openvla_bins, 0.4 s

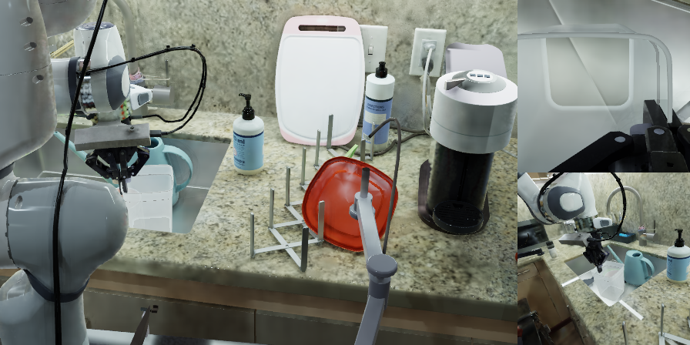R -275 31 1385, 5 85 53, -99 10 -7, 3. Camera 965, 0 -85 -53

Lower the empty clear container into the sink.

128 155 145 128 128 128 0
